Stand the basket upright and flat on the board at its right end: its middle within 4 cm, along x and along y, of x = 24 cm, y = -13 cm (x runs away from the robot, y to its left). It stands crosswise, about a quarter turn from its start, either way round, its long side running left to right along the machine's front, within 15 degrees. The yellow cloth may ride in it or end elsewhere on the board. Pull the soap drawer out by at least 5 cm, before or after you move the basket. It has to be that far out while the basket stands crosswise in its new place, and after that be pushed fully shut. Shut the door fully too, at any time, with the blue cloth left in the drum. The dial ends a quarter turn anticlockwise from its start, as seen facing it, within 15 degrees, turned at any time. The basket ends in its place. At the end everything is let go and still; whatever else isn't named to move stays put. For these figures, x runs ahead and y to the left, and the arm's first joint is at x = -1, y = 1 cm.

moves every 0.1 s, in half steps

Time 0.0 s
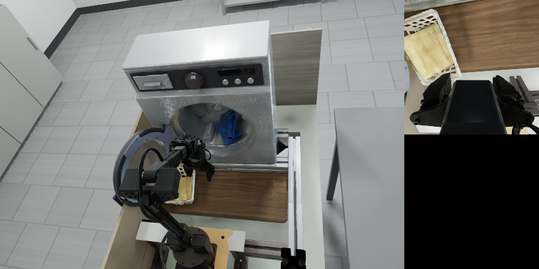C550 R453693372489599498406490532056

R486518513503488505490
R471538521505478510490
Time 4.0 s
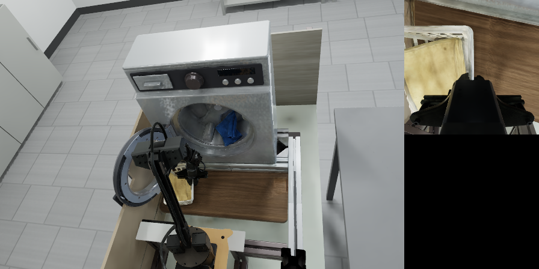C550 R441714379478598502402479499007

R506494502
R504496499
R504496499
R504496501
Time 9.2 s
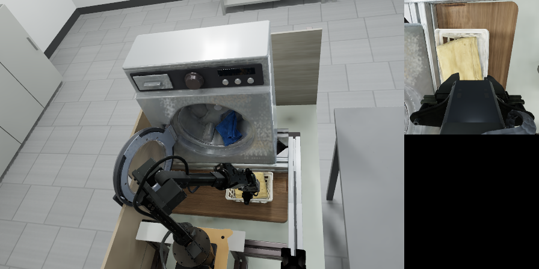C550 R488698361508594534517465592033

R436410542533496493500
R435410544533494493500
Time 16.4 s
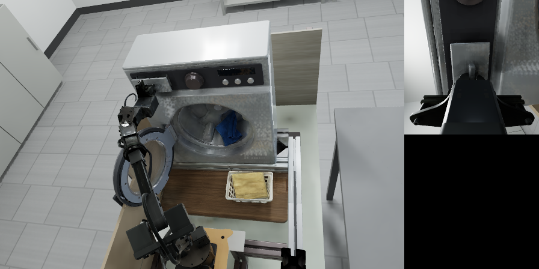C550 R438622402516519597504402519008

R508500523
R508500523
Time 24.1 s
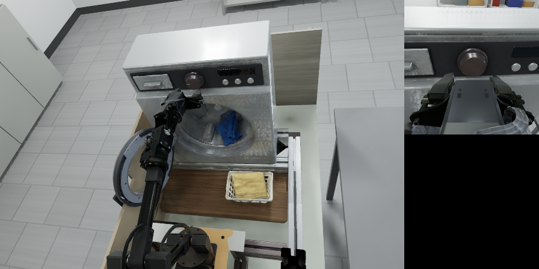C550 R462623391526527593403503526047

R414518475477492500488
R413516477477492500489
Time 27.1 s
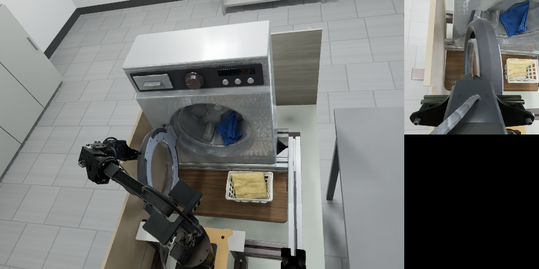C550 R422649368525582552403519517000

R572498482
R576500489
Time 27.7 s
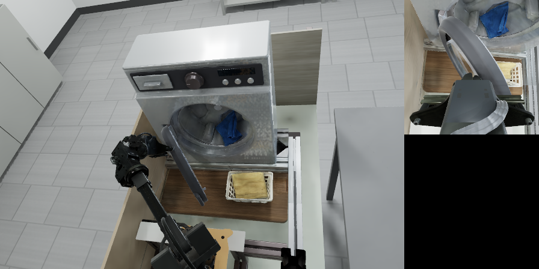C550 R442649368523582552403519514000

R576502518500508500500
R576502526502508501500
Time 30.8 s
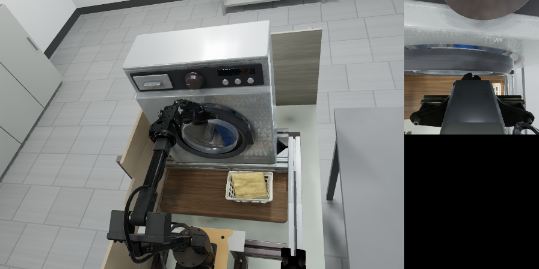C550 R468649388525583550403519516005

R489434430502500499540
R490448447502500501540
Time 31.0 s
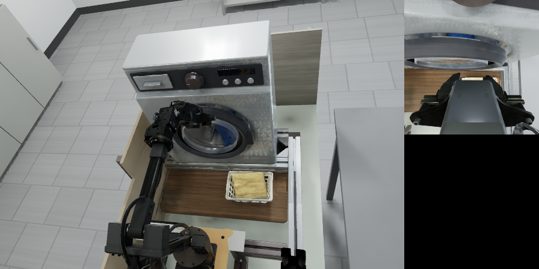C550 R468643382525582551403519517037

R495474480504500501526
R498498493498500501512
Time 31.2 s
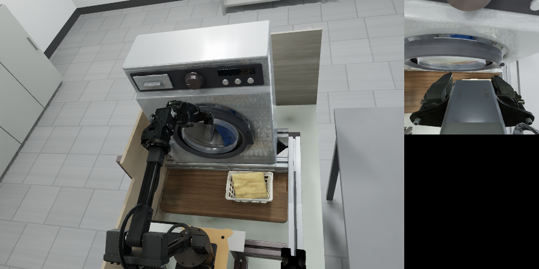C550 R468640381526581553403519517053

R496500493
R495502494
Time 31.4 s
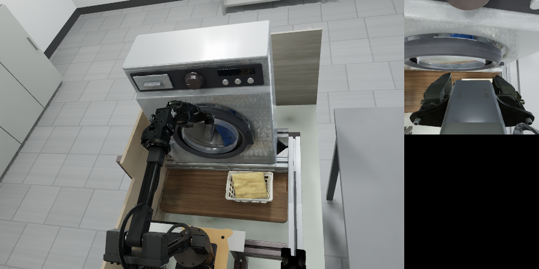C550 R468641381526581552403519518055

R497500495
R497500497
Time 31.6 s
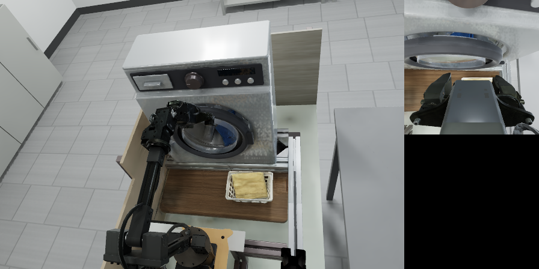C550 R468641381525582551403519518055

R497500497
hold
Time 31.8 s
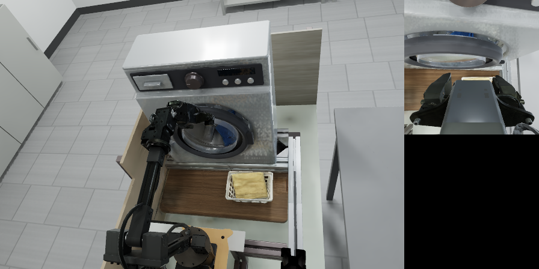C550 R468641380525582551403519518055

hold
hold
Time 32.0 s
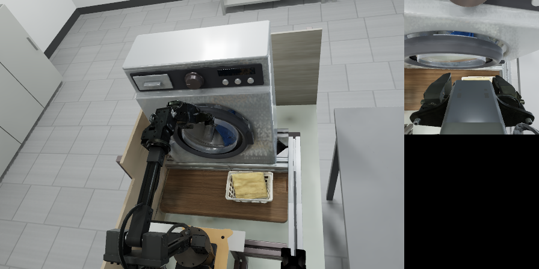C550 R468641380525582551403519518055

hold
hold
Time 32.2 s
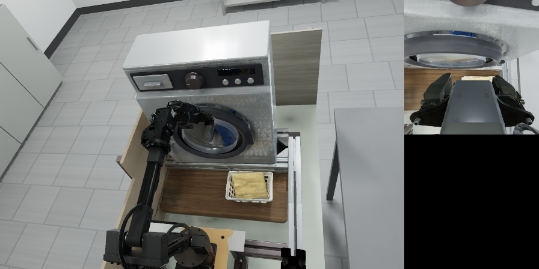C550 R468641380525582551403519518055

hold
hold
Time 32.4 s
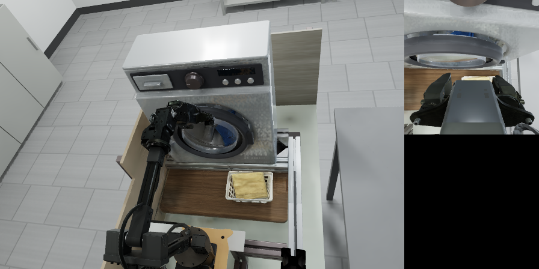C550 R468641380525582551403519518055

hold
hold
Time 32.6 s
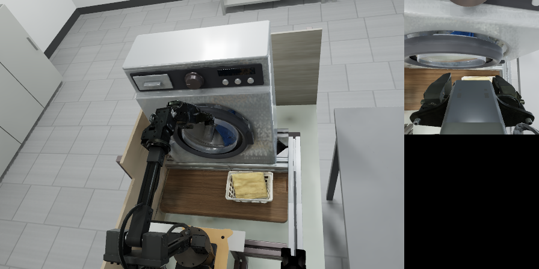C550 R468641380525582551403519518055

hold
hold
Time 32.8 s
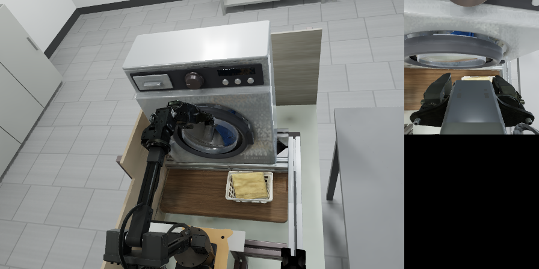C550 R468641380525582551403519518055

hold
hold
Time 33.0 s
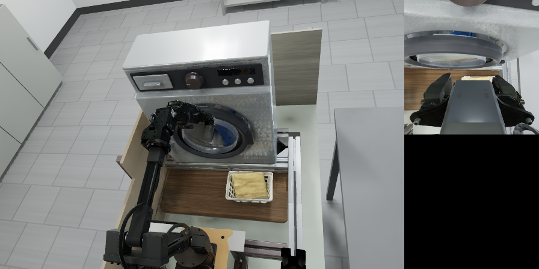C550 R468641380525582551403519518055

done
